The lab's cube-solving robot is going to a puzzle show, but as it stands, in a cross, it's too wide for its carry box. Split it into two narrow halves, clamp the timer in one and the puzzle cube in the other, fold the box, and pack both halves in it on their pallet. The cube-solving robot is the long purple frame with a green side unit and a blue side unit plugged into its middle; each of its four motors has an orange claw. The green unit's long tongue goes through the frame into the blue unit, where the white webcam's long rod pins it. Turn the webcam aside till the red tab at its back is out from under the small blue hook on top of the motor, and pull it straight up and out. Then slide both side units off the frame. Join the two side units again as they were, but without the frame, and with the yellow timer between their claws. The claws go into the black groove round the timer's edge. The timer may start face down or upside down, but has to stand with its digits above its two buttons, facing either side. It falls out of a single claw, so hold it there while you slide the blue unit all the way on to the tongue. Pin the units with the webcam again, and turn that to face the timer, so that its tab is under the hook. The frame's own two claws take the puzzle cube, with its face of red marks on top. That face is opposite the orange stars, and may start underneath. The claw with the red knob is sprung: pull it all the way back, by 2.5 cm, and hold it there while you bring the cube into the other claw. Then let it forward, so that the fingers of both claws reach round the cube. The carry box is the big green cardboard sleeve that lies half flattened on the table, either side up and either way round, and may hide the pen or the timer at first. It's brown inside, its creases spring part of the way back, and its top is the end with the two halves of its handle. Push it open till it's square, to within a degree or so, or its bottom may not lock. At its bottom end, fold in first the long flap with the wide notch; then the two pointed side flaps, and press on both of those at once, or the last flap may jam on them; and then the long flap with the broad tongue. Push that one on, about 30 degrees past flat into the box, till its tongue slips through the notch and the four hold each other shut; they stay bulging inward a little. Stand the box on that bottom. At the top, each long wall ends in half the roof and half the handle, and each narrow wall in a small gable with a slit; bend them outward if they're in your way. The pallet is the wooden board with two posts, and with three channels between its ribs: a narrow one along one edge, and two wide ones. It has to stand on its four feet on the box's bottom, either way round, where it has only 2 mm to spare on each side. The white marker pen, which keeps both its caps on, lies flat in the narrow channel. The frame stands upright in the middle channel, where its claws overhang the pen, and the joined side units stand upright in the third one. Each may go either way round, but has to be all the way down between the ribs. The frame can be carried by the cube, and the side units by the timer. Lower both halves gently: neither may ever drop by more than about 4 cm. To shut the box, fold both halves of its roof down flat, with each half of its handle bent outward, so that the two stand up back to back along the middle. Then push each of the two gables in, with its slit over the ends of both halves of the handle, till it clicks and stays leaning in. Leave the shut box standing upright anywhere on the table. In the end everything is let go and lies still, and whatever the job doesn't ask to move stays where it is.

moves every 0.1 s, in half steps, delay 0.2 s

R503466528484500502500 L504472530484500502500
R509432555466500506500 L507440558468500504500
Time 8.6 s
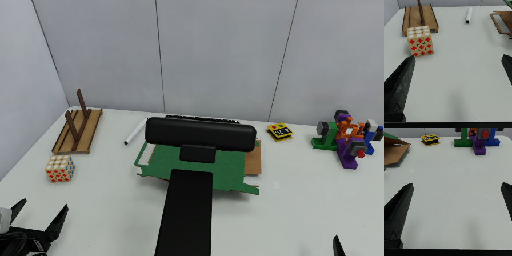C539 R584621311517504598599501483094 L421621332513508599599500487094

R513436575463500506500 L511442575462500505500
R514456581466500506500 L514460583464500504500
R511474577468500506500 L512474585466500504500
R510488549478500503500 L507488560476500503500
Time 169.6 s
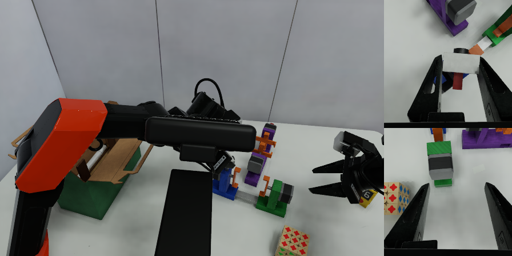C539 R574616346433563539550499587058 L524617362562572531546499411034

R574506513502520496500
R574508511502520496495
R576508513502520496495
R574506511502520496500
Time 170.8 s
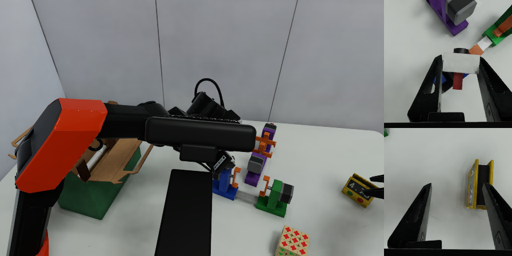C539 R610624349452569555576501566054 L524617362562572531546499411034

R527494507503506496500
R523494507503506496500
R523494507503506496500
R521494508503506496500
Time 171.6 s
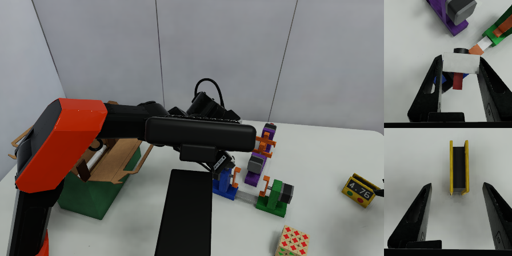C539 R618626350458570557580500559054 L524617362562572531547499411034

R505490505
R505490505
R504490503
R504488503
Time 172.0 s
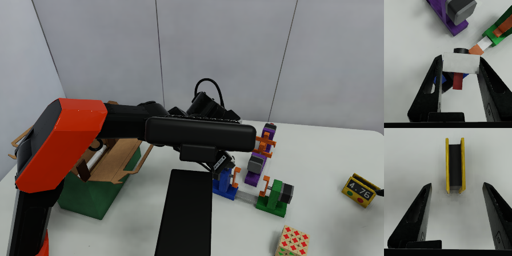C539 R619626350458570558581500559054 L524617362562572531547499411034

R504488503
R505488505
R504490503
R504490503
R504488503
R504488503
R505488505
R498504514
R491520523505498495500
R483528526504496498500
R481530526504496498500
R481532528
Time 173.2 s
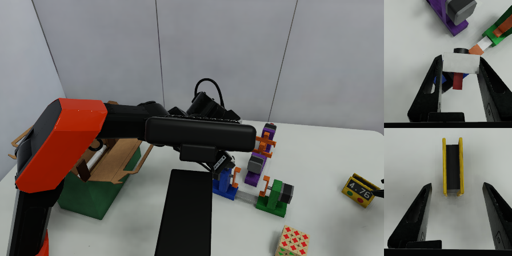C539 R618630352459570558581499559054 L524617362562572531547499411034

R481532528504496498500
R488516520
R497502510
R503492506504502498492
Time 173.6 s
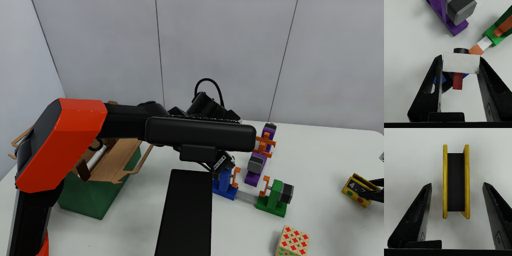C539 R615637356458570557580499560054 L524617362562572531547499411034

R503490506504502498492
R503490506504500498484
R503488508506500497484
R503488508506500497484
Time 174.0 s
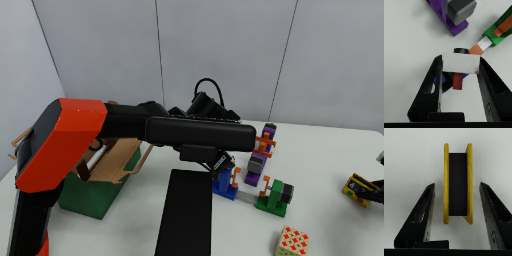C539 R615638356458571557580499560044 L524617362562572531547499411034

R503488508504500498484
R503488506504500498484
R503488506506500497485
R503488508506500497492
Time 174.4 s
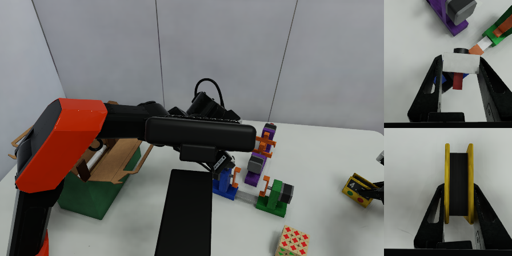C539 R615638356458571557580499560024 L524617362562572531547499411034

R503488508506500497492
R503488508504500498492
R503488508
R503488508
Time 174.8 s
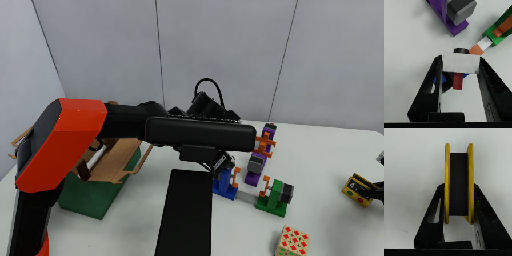C539 R615638356458571557580499560024 L524617362562572531547499411034

R503488508506500497490
R503442506506500497490
R501396506
R501376508509500493490
R497380508511498491490
R468414506511494493490
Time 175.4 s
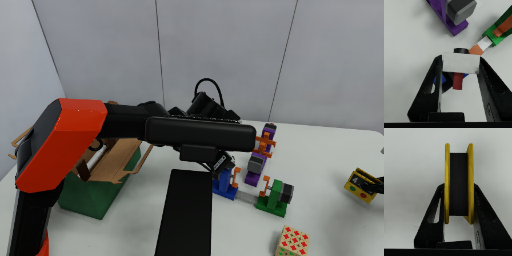C539 R614629356456571555580503560024 L524617362562572531547499411034

R446440506513492492490
R426460503513488492490
R422468501513488492490
R419472500513488492490
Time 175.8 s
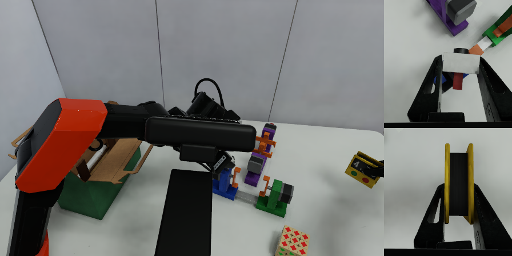C539 R607617356456570556577498563024 L524617362562572531547499411034

R447476498511492495490
R449476498511490495490
R439478499511490493490
R419474498513486492490
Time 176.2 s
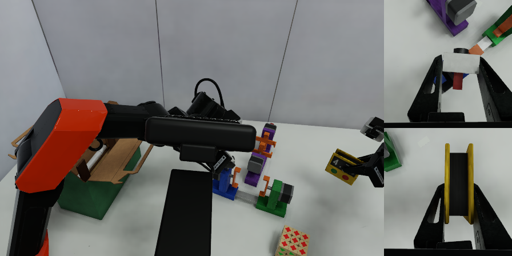C539 R595614356454569555573494568024 L524617362562572531547499411034

R445474498511490495490
R447474498511490495490
R437476499513490494490
R419474498515484494490
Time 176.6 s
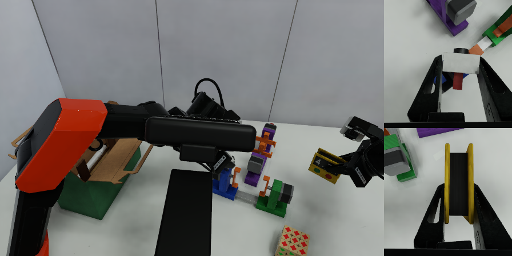C539 R583613355453569554568490573024 L524617362562572531547499411034

R447474498513488494490
R448474500513488494490
R438474501515486494490
R417470498517480494490
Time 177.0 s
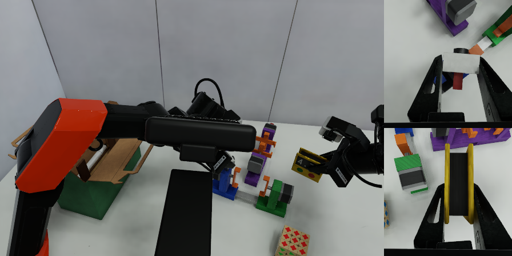C539 R572612355451569553562485577024 L524617362562572531547499411034

R447474498514488496490
R445474498514486496490
R436474500514486496490
R421470497516482496490
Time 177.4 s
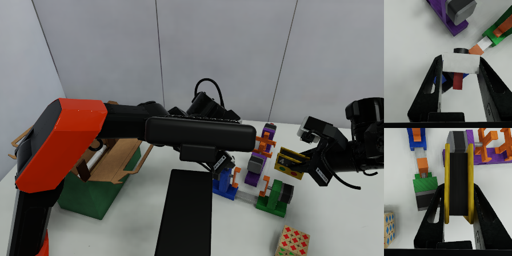C539 R561610354450569552554478581024 L524617362562572531547499411034

R447472498514488498490
R455476497512490501490
R460476499510492501490
R457476497510490501490
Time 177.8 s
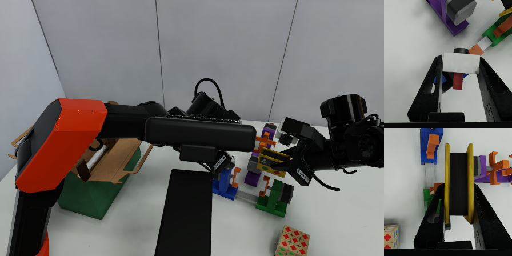C539 R550609354448569551546473584024 L524617362562572531547499411034

R466478500508492501490
R470476504508494501490
R476478503508496503490
R478480503508496503490
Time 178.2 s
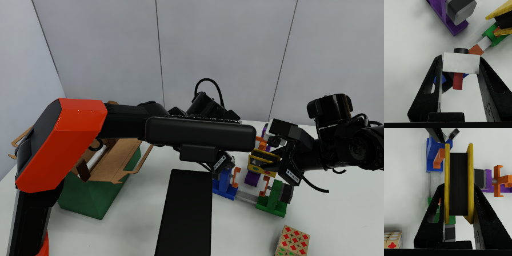C539 R544608353447569550542470586024 L524617362562572531547499411034

R480480502508496503490
R478482501506496503490
R478482503506496503490
R484482502506498503490
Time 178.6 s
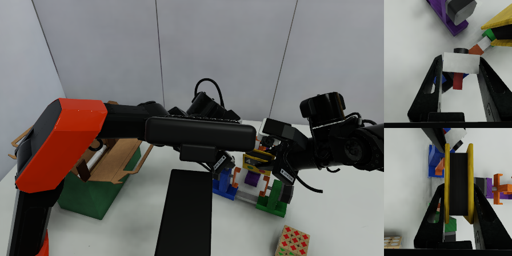C539 R540607353446568549540469586024 L524617362562572531547499411034

R490480503506500503490
R495480505506500503490
R494480503506498503490
R496480502505498505490
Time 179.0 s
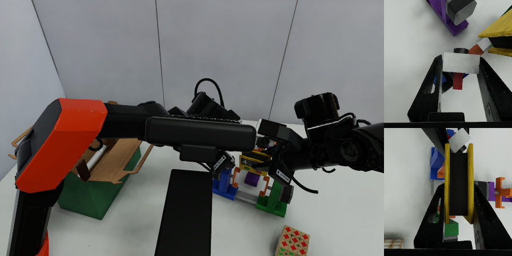C539 R539607353446569549539468587024 L524617362562572531547499411034

R496482502505500505490
R494482503506500503490
R496482502506500503490
R496482502505500505490
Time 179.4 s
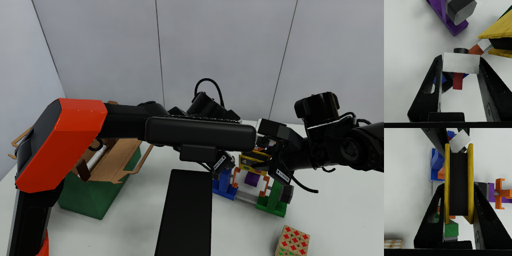C539 R538607353446568549538468587024 L524617362562572531547499411034

R496482502505498505490
R494482503506498503490
R496482502506500503490
R496482502504500503490
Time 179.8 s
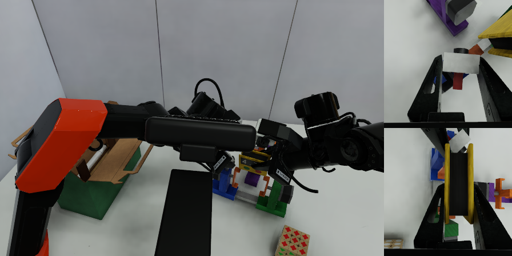C539 R538607352446568549538468587024 L524617362562572531547499411034

R496482502505500505490
R497480504507500505490
R496494500506498503490
R494506497506496503490
R495512495504496503490
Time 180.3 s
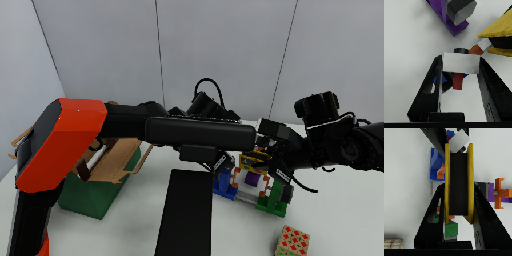C539 R538607353446568549538468587024 L524617362562572531547499411034

R496508497505498505490
R494500499505498507490
R492498499505498507490
R495490507507500505490
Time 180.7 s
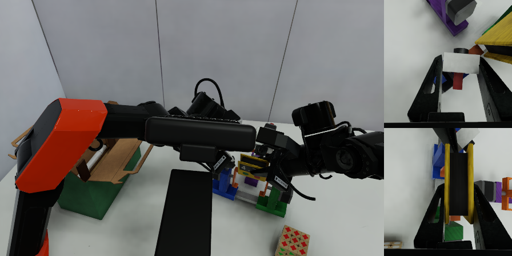C539 R538612352445568548537468587024 L524617362562572531547499411034

R499488510504504503490
R502488516489504509490
R504490518476502517490
R504496520474500517490
